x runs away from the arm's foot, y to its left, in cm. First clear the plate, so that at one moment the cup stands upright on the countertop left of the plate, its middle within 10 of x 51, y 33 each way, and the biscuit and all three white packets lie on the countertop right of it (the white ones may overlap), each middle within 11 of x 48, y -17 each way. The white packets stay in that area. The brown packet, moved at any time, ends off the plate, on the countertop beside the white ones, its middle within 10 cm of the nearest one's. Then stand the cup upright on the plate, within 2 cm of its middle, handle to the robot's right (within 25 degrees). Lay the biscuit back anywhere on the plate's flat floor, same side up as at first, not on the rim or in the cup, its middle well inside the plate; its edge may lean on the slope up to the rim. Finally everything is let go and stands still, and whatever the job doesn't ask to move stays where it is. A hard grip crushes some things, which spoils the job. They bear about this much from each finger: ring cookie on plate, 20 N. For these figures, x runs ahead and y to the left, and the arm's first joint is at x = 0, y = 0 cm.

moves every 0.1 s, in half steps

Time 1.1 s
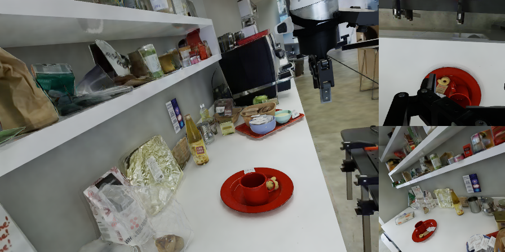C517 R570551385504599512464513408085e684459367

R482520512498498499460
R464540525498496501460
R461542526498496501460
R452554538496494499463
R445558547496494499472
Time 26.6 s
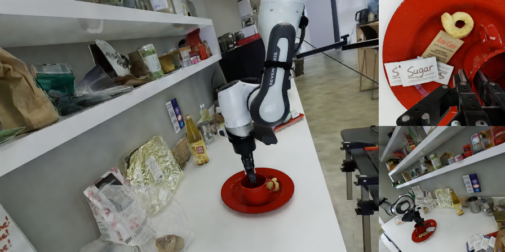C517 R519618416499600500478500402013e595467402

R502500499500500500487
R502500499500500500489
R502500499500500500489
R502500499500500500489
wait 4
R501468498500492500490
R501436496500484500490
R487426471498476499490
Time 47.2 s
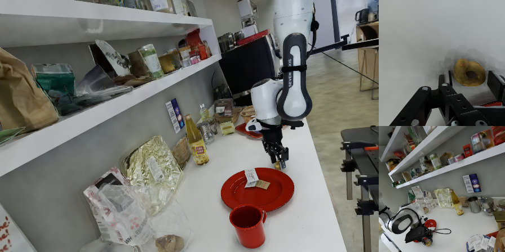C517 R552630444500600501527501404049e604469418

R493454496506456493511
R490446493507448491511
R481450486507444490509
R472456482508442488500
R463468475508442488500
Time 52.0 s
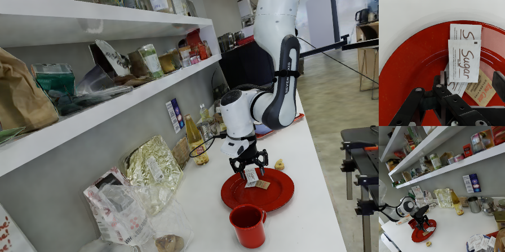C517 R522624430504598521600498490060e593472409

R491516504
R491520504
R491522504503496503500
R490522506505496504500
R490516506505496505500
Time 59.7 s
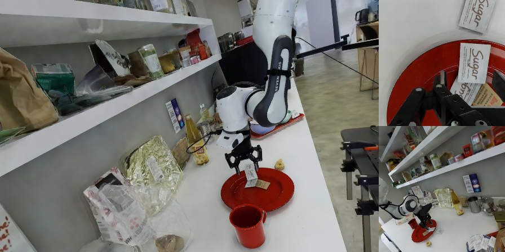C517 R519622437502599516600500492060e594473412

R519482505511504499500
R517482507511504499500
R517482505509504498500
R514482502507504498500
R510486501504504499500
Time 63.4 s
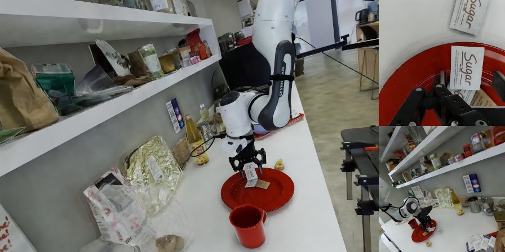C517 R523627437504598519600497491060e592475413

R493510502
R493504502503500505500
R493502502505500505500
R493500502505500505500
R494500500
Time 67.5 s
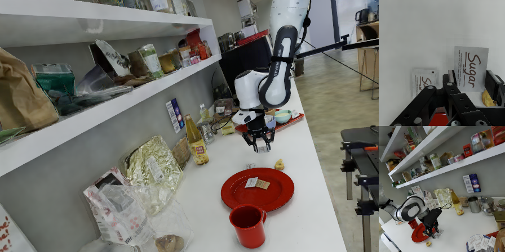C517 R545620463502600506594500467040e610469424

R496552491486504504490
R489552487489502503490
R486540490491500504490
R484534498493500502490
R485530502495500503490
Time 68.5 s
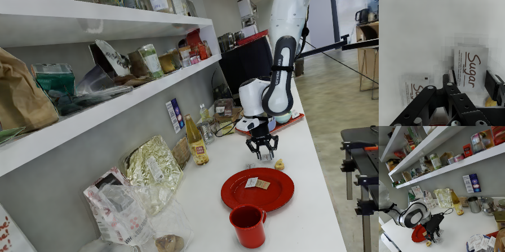C517 R545629461500600501593500464040e608474429

R488522505
R488516505
R488514505
R488512505
R491510502
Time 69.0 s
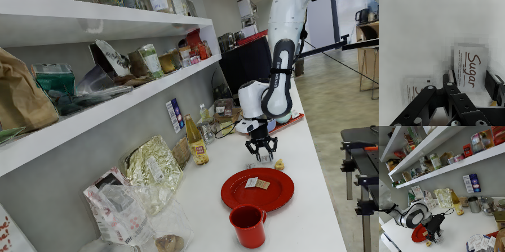C517 R544631462500600501594500465040e606476430

R496506501
hold
hold
hold
hold
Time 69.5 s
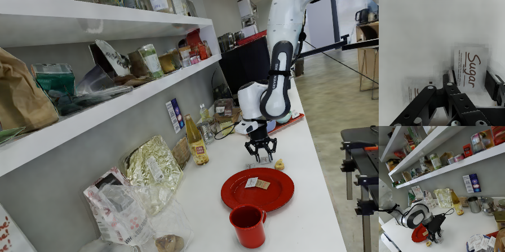C517 R544632462500600500594500465040e605476431

hold
hold
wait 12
R502500499498500499514
R501500498498500499510
R500500500498500499510
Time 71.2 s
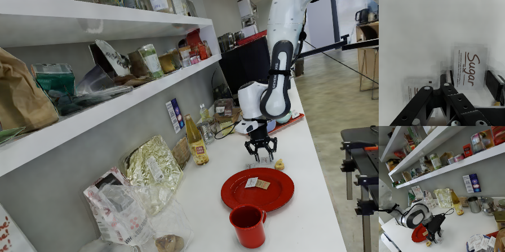C517 R544632462500600500594500465048e606476430

hold
R495468495499502498507
R493436488497506495508
R479436465496506491506
R466446445497506489500
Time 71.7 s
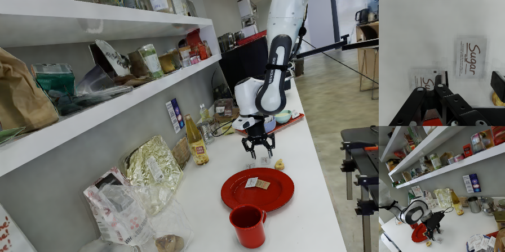C517 R542627461501600499593499463058e607474429

R456464427497508489500
R450486419497510489500
R445498416497512487500
R441504421497512487500
R454504450501510490500
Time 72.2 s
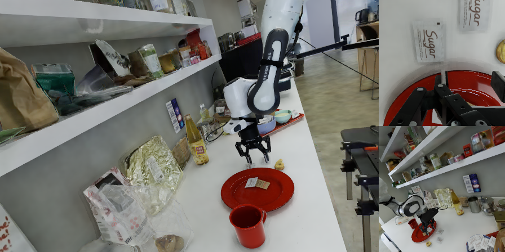C517 R533622444506600496592493462057e604471422

R451508453500510492500
R452512457498512491500
R450516455498512491500
R450516457498512491500
R458518465500510492500
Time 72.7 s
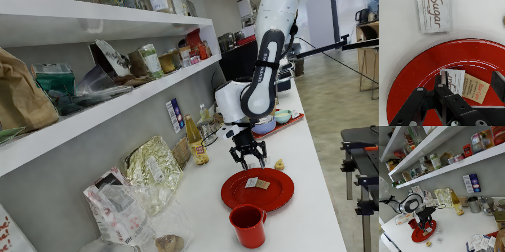C517 R527621436509599495591490459057e600472419

R464516473500510494500
R469516479500508494500
R471514484500508494500
R473514484500508494500
R473514484500508494500
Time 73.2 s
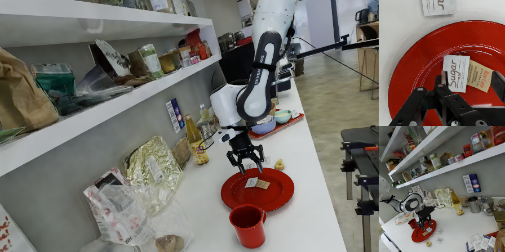C517 R522621431510599494590488458057e597473418

R475514485500508494500
R475514485500508494500
R477514487502508494500
R479514492502508494500
R485514496502508494500
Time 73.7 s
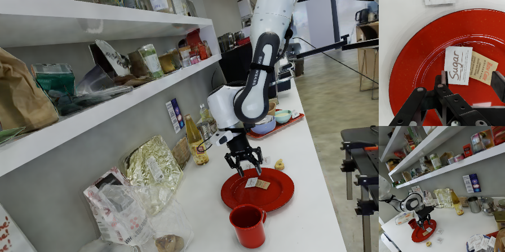C517 R520622428511599493590487458057e596474417

R487514501501506496500
R489512501501506496500
R489512501501506496500
R489512501501506496500
R489512501501506496500
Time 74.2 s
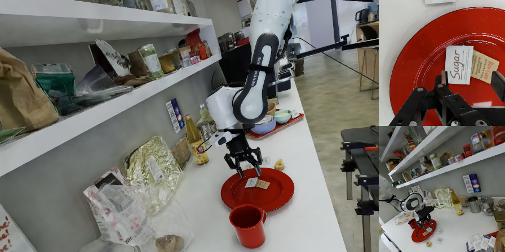C517 R520622428512599493589486456057e595475418

R491510502
R495506503
R498504506
R502500507
R503498505
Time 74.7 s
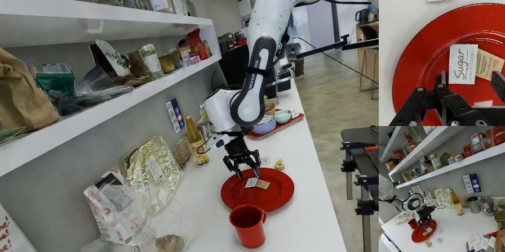C517 R518624428513599493588485454057e593477418

R503496503
R504496501
R504496501
R504496501
R504496501
R504496501
R504496501
R504496501
R504496501
R504498501
R504498501
R504500499
hold
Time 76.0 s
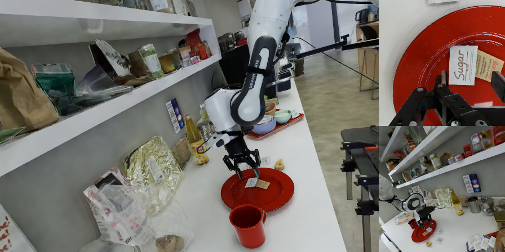C517 R519623428513599493588486455057e594477418

hold
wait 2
R498506499
R498512499
R498518499
R496522499
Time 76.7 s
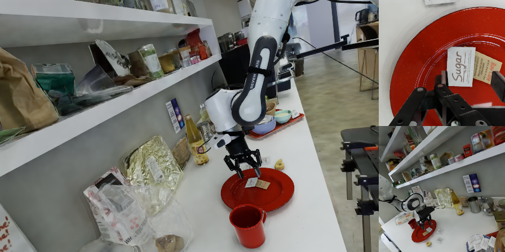C517 R520624428514599494588485455057e594476418

R494528498
R492526498
R490530497
R488534499
R486536498
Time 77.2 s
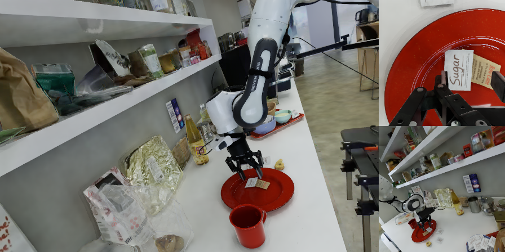C517 R521626428515599494588484455057e593477418

R484538498
R482534499498504506500
R482532499498504506500
R481528501
R481528501
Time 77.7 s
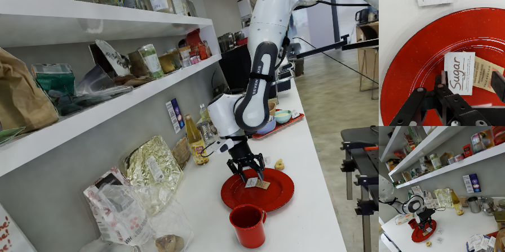C517 R522628428515599494587484454057e592479418

R479526500
R479528500
R479528500
R479526500
R479522500
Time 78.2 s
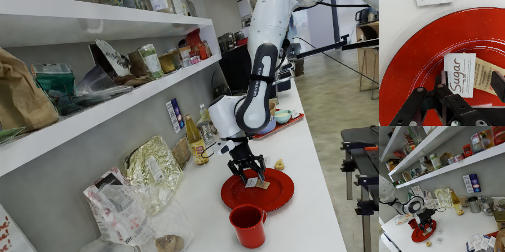C517 R522630428515599494587484454057e591479419

R477520502
R477518502
R481518501
R487514501
R494510500
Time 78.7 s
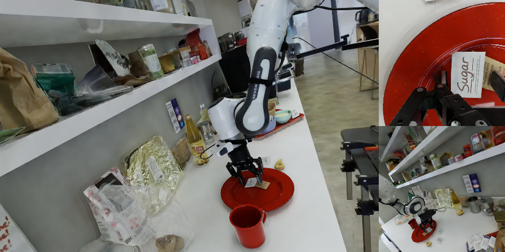C517 R519632428513599493587486454057e590481419

R500500500
R500500500
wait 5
R502498499
R502498499500500500466
R502498499500500500466
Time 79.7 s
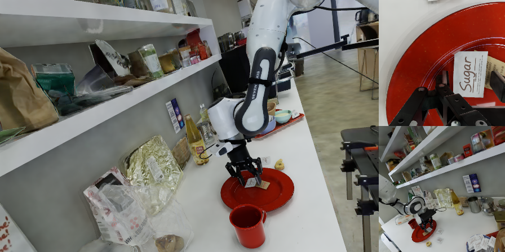C517 R518631428512599494588487454050e590482419

R502498499500500500468
R507500496499500498479
R510500494499500498484
R510500494499500498485
R510500494499500498485
R510500494
R510500494
R510500494
R510500494
R509470496501510498490
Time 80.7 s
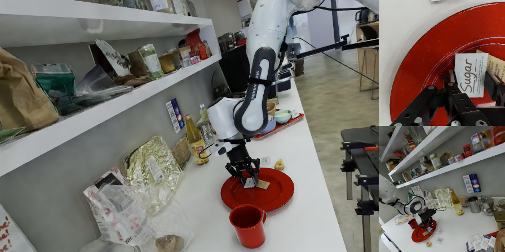C517 R518631429511599494587487453038e590481419

R511442497502520501490
R518430524504532501490
R525420551505538504490
R528428556503534503490
R534444570503534503490
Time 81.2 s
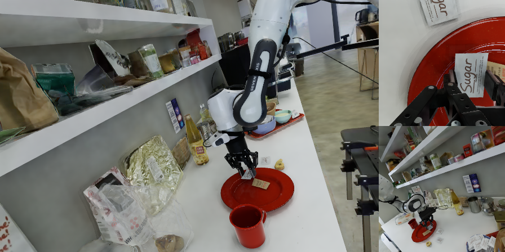C517 R519624435509600495578490439038e594477419

R537462575501534502490
R536474579501534502490
R534478585501534504490
R529480587502536507490
R525478588502536509490
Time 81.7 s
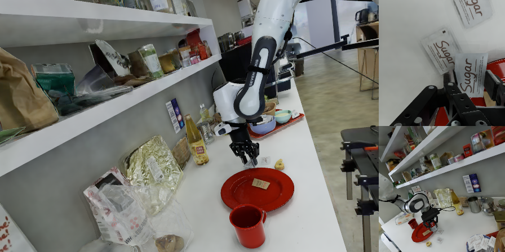C517 R526623450508600496566492426038e598476422

R521478589504536509490
R518476590504536509490
R516476590504534507490
R514482591504536509490
R510488588504536509490
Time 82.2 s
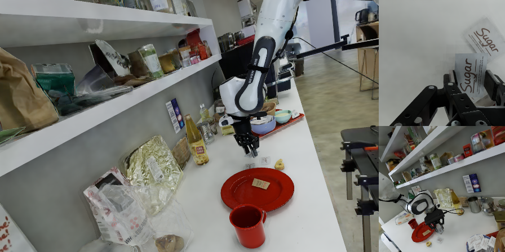C517 R532622466505600498550496413038e601476425

R508494581502534509490
R501496556500524506490
R490514535500520506490
R484526518500518508490
R481532509500518508490
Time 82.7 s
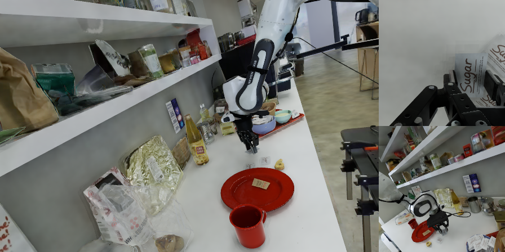C517 R535625476503600500536499407038e601478429

R483532510500518506490
R485520510500514506490
R482512512501510504490
R483508510501506504490
R481508509501504504490
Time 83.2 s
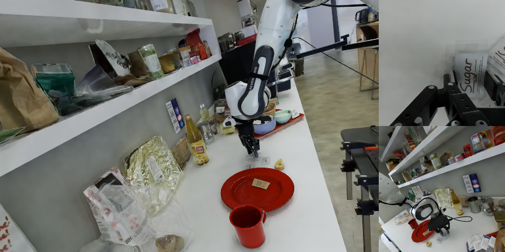C517 R535630477502600499531499405038e600481430

R483510508501504504490
R483512508
R485508510
R485502510
R485496510
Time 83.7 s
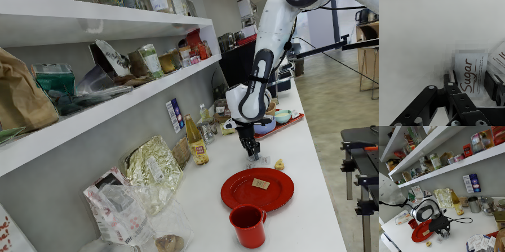C517 R535633476502600499531499405038e598483431

R485494510
R485494510
R485494510
R486494506
R491496504
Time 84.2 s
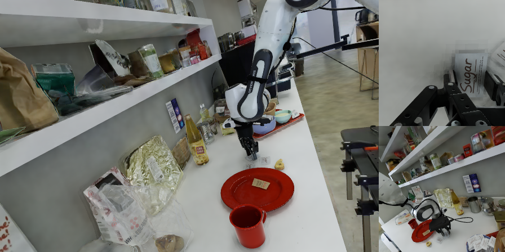C517 R533632477501600500529500404038e598483431

R496498501
hold
hold
R502500501500498500514
R502500501500498500512
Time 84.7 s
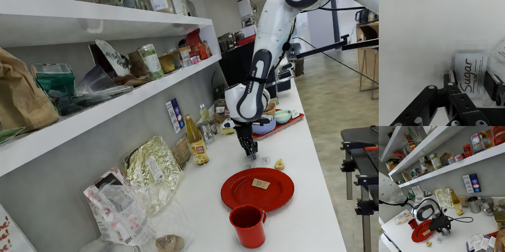C517 R533632478501600500528500404041e598483431

R500500500500498500512
R501500498500498500505
R501474498500512500500
R501450496500526500500
R500438479500540500506
